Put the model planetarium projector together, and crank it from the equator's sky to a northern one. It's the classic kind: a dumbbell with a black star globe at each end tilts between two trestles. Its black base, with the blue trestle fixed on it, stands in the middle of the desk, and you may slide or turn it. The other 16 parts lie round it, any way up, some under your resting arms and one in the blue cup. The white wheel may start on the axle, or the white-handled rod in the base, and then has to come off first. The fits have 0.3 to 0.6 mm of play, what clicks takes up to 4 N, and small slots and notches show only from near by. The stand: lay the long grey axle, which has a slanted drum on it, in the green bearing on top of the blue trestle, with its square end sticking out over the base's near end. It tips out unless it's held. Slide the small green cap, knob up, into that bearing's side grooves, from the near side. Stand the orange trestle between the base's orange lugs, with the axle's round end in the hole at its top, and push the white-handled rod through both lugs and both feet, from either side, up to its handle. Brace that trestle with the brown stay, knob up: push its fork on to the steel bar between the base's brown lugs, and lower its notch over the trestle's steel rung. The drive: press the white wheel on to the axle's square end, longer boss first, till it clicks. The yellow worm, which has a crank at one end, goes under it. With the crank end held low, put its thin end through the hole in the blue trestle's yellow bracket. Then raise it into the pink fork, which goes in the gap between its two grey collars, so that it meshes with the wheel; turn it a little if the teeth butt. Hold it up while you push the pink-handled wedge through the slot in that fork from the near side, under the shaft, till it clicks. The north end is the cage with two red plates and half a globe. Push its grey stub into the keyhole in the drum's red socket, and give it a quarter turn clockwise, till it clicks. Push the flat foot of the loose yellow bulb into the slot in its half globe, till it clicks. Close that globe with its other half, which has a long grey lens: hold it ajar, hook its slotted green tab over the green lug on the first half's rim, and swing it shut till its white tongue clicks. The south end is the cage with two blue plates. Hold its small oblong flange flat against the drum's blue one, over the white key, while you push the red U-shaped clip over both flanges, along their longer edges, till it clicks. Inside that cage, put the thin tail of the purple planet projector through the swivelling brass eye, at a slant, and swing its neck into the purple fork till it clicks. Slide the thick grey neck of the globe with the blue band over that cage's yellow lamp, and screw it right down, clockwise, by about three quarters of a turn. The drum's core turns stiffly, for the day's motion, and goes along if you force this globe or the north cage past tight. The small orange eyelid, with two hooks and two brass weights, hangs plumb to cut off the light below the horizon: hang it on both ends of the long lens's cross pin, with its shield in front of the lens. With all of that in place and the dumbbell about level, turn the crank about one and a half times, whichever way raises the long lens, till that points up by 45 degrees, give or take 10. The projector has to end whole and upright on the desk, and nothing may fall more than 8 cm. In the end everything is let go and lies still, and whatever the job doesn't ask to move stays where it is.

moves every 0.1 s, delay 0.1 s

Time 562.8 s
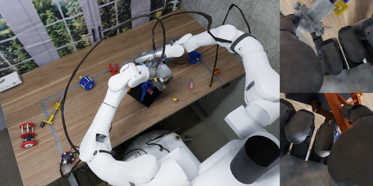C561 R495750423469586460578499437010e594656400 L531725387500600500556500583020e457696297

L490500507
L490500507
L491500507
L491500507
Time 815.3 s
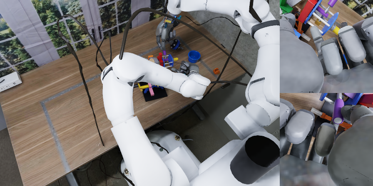C561 R531712438516571432504430428009e603627399 L539713403424526560565528570032e485623335

R501498499501497505493
hold
hold
hold
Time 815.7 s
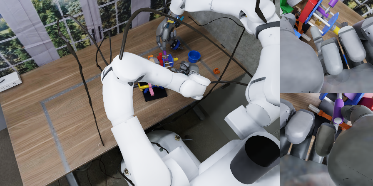C561 R531712438515573433511431428009e608627398 L538713403424526560565528571032e485623335

hold
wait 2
R500500500501500501493
R501501499502500501493
R501502498503500501493
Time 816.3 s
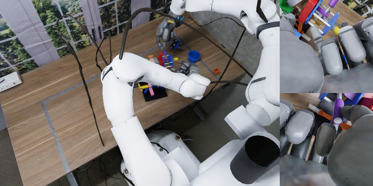C561 R531711437514573434511432427009e609627398 L538713403424526560565528571032e485623335

R501502498
R502504497
R502505497
R502506496
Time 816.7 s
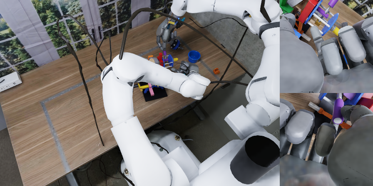C561 R531712437513575436512434426009e611626398 L538713403424526560565528571032e485623335

R502507495
R503507495
R503508495
R503507496
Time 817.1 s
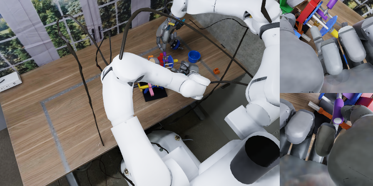C561 R531713436513576436512435425009e612627398 L538713403424526560565528571032e485623335

R500500500500500500493
hold
hold
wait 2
R500501501
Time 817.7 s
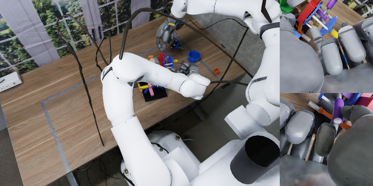C561 R531713436513576436512435425009e612627398 L538713403424526560565528571032e485623335

R500502502
R499503503
R499504503
R500503502
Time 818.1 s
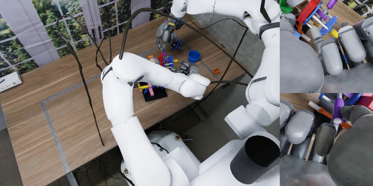C561 R531713437513576436512435425008e611627398 L538713403424526560565528571032e485623335

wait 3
R500500501
R500498502
R500497502
R500496502
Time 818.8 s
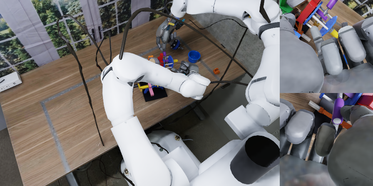C561 R531713437513575436512434425008e611627398 L538713403424526560565528571032e485623335

R500496502
R499495502
R499497502
R499498502
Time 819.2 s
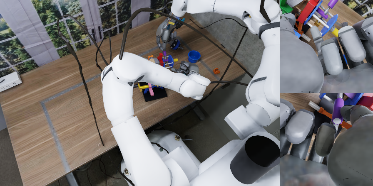C561 R531712437513575436512434426008e611627398 L538713403424526560565528571032e485623335

R500498502
R500498502
R500499502
R499499502
R499499502
R500499502
R500499502
R500499502
R500499502
R500499502
R500499502
R499499502
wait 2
R500498501
R500497501
R499497502
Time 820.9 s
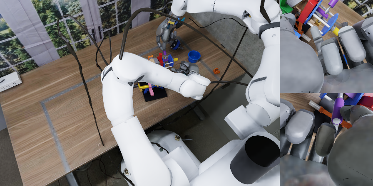C561 R531711438513576436512435425007e611626398 L538713403424526560565528571032e485623335

R499498502
R499500503
R499501503
R499502503
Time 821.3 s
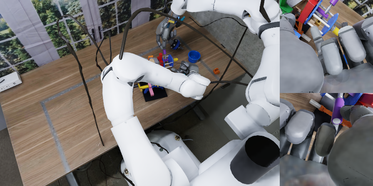C561 R531711439513576436512435425007e610626398 L538713403424526560565528571032e485623335

R499502502
hold
hold
hold
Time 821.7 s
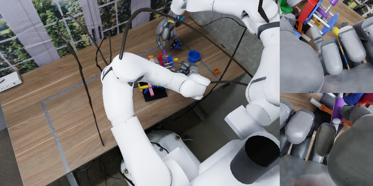C561 R531711439513576436512435425007e610627398 L538713403424526560565528571032e485623335

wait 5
R500501500501500500495
R500503500502500501495
R501503499
R502502498502501500495
R502501497503501500495
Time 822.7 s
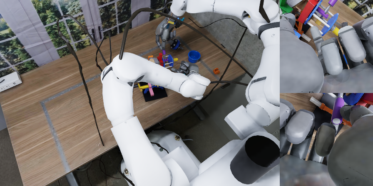C561 R530712439512577438513437424007e611627398 L538713403424526560565528571032e485623335

R502501497
R503502496502500501495
R503503496
R503503495502500500495
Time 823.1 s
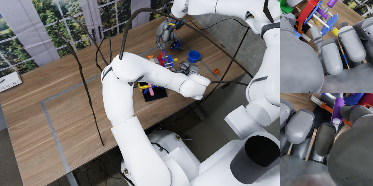C561 R531713438512579440513439422007e613626397 L538713403424526560565528571032e485623335

R502503495
R502504496
R502504496
R502504496
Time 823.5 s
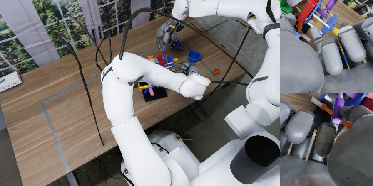C561 R531714436512580442514440421007e615626397 L538713403424526560565528571032e485623335

R502505496
R502503498
R502502499
R502501499
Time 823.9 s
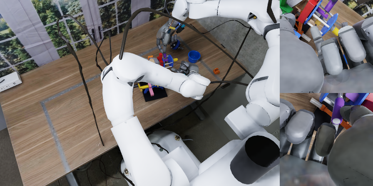C561 R532715435512580442514441421007e616626397 L538713403424526560565528571032e485623335

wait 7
R501499498505499503495
R503497496509498506495
R503497495508498505495
R502497494508497504495
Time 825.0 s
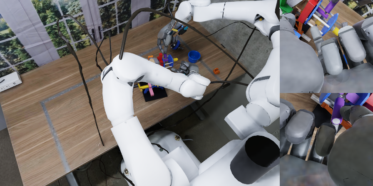C561 R532715434508585448517447417007e622627395 L538713403424526560565528571032e485623335

R502497493510497505495
R502498494508497504495
R502498494507497503495
R502498495507496504495
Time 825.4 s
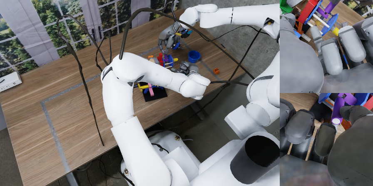C561 R533714432504591459523459412007e630628392 L538713403424526560565528571032e485623335

R501499495506497503495
R501500495506499502495
R501499496506500501495
R501499496505500501495
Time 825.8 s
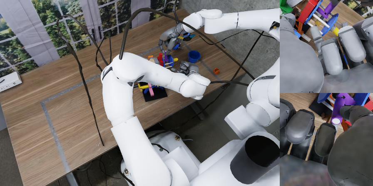C561 R534713431502595468527468409007e636629390 L538713403424526560565528571032e485623335

R501499497504500502495
R501500497504500502495
R501500496505499501495
R501500496505499501495
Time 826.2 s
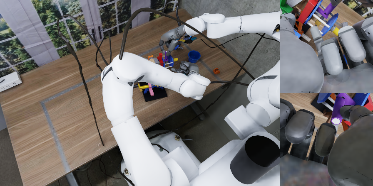C561 R534713430499597474527475407007e639630388 L538713403424526560565528571032e485623335

R501500496504500501495
R501500496504500501495
R501500496504500501495
R501500496504500501495
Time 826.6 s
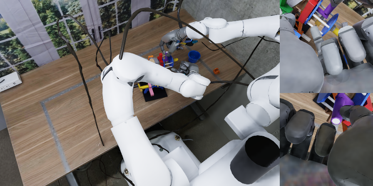C561 R534712429498598480528482406007e641631387 L538713403424526560565528571032e485623335

R501500496504500501495
R501500496504500502495e503495496
R501501497504500502495e503494496
R501501497504499501495
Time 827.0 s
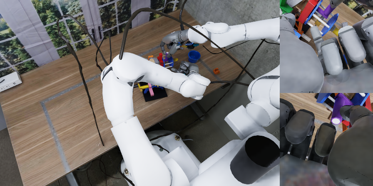C561 R535712428495599487527489404007e643632385 L538713403424526560565528571032e485623335

R500500497
hold
hold
hold
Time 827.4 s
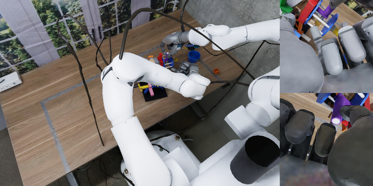C561 R535712427495599489528491404007e644631384 L538713403424526560565528571032e485623335

hold
R500500499500500500521
R500500499500500500521
R500501500500500500513
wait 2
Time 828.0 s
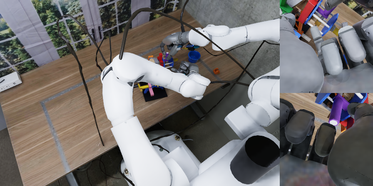C561 R535712427495599489528491405023e643631385 L538713403424526560565528571032e484623335

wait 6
R497490502 L500499501500503497500
R495481504 L500497501500506494500
R497470509 L498495501499509492500
R501466512 L498495501499512490500
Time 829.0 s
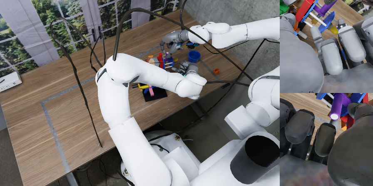C561 R534709427495599488528490405023e644630384 L539712403430531565571524566032e479622333

R510470518 L496495502500512490500
R518475523 L494497501501511490500
R516486517 L495499500500507493500
R518492516500501500507 L495501500500506494500
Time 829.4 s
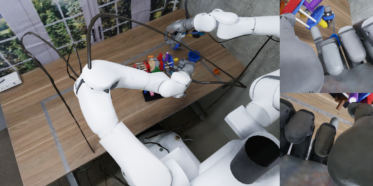C561 R539698434495599489528491404023e648630381 L539710404447539575584512553032e466621325

R524495519500500500507e514510488 L499499502502509493500
R524496520 L496500501502507493500
R520498516 L496502500502506494500
R517500513 L498503501502507495500
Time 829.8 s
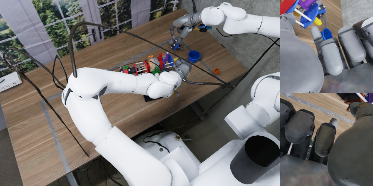C561 R548697441495599489528491404029e652634376 L539709405461541583591501542032e457623319

R516500512 L497504501502506495500
R514500510 L496503502502504496500
R510500507 L497503501501502498500
R505500503500500500505 L498504503503504499500
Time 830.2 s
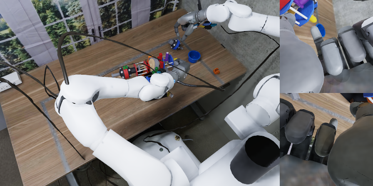C561 R553697445495599489528491404029e654634374 L539709406469540586593496535032e453626316

R501500501500500500505 L499505505504507499500
L496509505503506499500
L496509504502503502500e497510500
L497510503500500504500e501506503
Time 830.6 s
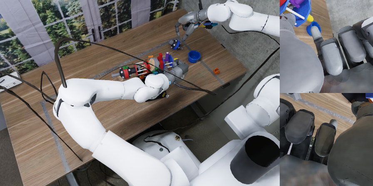C561 R554697446495599489528491404033e654634374 L539711407477536591596493527032e452629315

L500508503500500504500
L501504503
L500502501
hold
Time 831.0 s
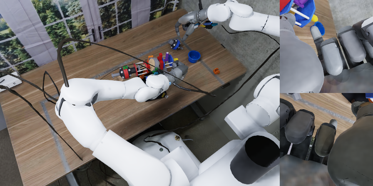C561 R554697446495599489528491404033e654634374 L539713408476535591596497527032e452630316

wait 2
Re500500500
R500500501e500500500
R500500502e499500501
R499499504e498500502
R498499506501501500500e497500504
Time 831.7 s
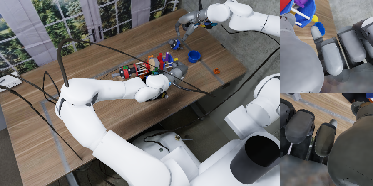C561 R554697446495599489528491404033e654634374 L539713408476535591596497527032e452630317

R498499507e497500504
R497500507e496500505
R497500509500501500500e495500506
R496500510e495501507
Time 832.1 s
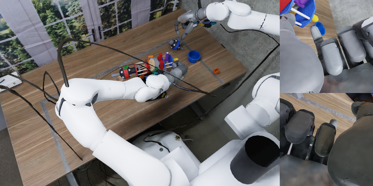C561 R553697449495599490527491404033e653634376 L538713408476535591596497527032e452630317

R495501511501502501500e495502507
R495502511e494503507
R494503510500502501500e493504508
R492503510e493505509
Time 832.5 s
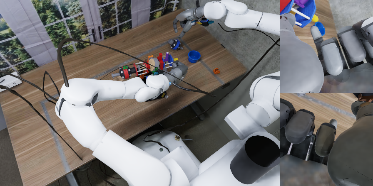C561 R551698453494599490525492403033e651635379 L538713408476535591596497527032e452630317

R491504510500502501500e492506509
R491505510499502502500e492508509
R491507510e493510509
R490508510499502502500e493511508
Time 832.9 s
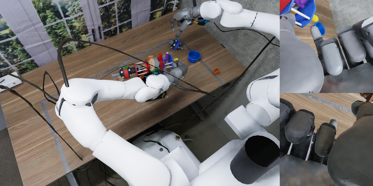C561 R548700457492599490523492403033e648637382 L538713408476535591596497527032e452630317

R489508508499502503500e493512508
R490510508499502503500e494514507
R491511507499502503500e494516506
R491512506498503504500e495518505
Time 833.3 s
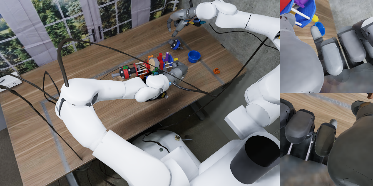C561 R543705460487598488520491403033e645643386 L538713408476535591596497527032e452630317

R492512506498503504500e496519504
R494513505498503504500e497520502
R496514504497504505500e498521500
R499515504497505505500e500521499
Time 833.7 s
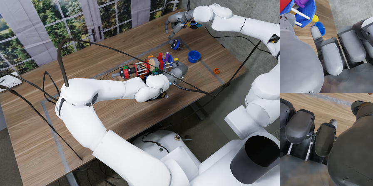C561 R540709462482597486517489402033e643650387 L538713408476535591596497527032e452630317

R502515505497505505500e501522497
R504515504496505505500e502522496
R508515504496506505500e503521494
R511515505497507504500e505520492
